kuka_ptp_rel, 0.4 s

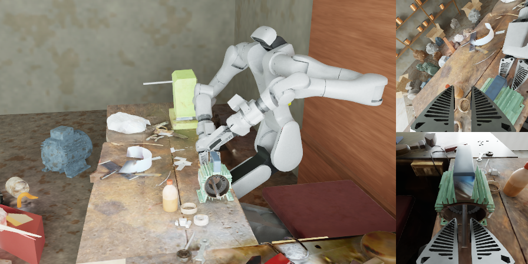R joints -47 -31 -53 -139 33 -74 13, 311 174 60, 13 69 -71, 98 -19 0, 29. L joints 151 47 -81 -157 -33 30 -38, 362 271 235, 65 -37 -67, -75 -45 -48, 37. Camera 923 1685 844, -32 -88 -34, -94 34 0

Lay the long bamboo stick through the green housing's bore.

R: PTP_REL {A1 -0.22, A2 -0.49, A3 0.82, A4 -0.93, A5 0.52, A6 -0.60, A7 0.20}
R: GRIP(30.1)
L: GRIP(38.0)
